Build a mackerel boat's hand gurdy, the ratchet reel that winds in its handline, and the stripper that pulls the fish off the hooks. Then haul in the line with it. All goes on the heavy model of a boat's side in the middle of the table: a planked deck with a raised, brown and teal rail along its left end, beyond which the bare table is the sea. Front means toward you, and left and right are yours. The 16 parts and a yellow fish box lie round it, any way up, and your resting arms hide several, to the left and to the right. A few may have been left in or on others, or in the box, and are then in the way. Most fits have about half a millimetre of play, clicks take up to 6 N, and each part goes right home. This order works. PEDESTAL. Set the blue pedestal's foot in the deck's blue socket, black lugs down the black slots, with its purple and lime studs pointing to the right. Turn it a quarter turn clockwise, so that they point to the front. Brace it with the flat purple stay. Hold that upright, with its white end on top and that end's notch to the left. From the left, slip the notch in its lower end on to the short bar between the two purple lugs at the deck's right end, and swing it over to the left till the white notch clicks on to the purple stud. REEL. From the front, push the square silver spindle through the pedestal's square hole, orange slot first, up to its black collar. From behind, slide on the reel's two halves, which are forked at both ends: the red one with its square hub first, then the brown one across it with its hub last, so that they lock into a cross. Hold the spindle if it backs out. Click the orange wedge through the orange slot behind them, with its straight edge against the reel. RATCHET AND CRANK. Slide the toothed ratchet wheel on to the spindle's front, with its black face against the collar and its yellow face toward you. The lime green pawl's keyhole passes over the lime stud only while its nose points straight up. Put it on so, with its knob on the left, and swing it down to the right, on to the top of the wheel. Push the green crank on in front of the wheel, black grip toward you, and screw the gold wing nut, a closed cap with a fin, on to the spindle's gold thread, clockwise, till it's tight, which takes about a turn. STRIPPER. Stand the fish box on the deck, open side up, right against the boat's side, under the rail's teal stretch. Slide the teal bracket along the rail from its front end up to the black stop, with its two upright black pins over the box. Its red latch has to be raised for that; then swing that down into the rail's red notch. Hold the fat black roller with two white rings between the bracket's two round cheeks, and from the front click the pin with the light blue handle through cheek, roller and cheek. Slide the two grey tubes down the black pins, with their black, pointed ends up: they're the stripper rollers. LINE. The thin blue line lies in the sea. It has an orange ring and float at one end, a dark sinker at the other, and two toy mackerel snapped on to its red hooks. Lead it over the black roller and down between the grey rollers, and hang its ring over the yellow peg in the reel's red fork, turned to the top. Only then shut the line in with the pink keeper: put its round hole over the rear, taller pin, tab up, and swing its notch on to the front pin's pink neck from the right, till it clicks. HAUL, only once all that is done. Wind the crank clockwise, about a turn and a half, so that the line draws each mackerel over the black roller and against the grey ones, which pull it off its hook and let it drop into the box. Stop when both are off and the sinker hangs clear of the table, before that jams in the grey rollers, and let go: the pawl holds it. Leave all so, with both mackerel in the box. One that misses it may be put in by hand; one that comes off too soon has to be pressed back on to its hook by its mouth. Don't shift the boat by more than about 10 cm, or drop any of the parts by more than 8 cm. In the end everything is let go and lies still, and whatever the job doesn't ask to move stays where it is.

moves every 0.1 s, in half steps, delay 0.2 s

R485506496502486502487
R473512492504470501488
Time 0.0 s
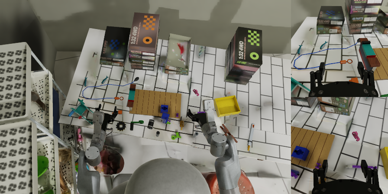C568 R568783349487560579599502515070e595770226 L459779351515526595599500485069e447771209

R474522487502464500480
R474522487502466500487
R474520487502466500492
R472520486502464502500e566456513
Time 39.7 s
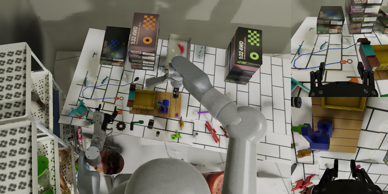C568 R543780369507600503500497600026e580692304 L459779351515526595599500485069e447771209

R572500496500496482500e507472493
R576502496501496480500
R576508492501496480500
R563510490500496484500
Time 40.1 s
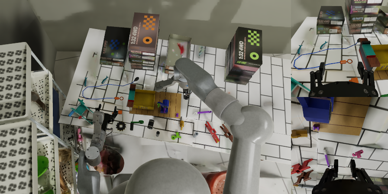C568 R557781368520598503497498600026e582688303 L459779351515526595599500485069e447771209

R559518486500496484500
R562528482500496484500
R552526481500498486500
R543536476498498488500
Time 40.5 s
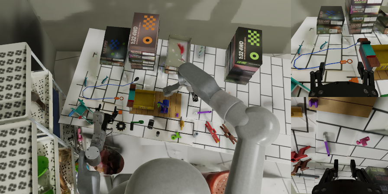C568 R570784366532595504493498600026e586687302 L459779351515526595599500485069e447771209

R539546473499496490500
R538550469499498490500e528528498
R523530479e522524497
R511528480498500498500
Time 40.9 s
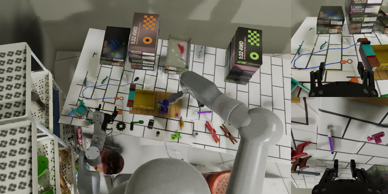C568 R579791361540592505491498600026e589689302 L459779351515526595599500485069e447771209

R514526484
R516528482499498496500
R514524486
R511520488499500496500
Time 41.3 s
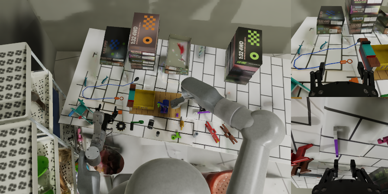C568 R582796358542591505491499600026e592692301 L459779351515526595599500485069e447771209

R511514490
R509514491e512518498
R509512493500498498500e514520498
R505516489
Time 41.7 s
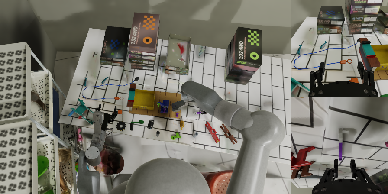C568 R584800356544590505491499600026e593694301 L459779351515526595599500485069e447771209

R503512492
R503508496
hold
hold
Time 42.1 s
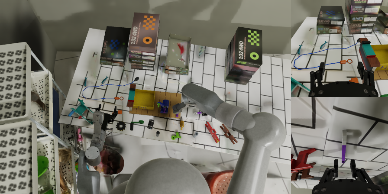C568 R585802355544590505490499600026e595697301 L459779351515526595599500485069e447771209

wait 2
R500516500
R502532500
R502534498
R498530498
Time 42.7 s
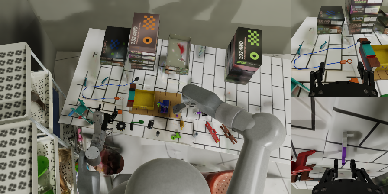C568 R586804355544590505490499600026e595698301 L459779351515526595599500485069e447771209

R498516500500498500474
R498506502500498500474
R498500502500500500484
R500500502500500500494
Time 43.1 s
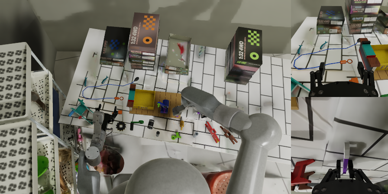C568 R586809354544590505490499599011e594701301 L459779351515526595599500485069e447771209

R498500500500500500494
R498500500500500500494
R498482500
R500464500
R500454502
R503452504e515476492
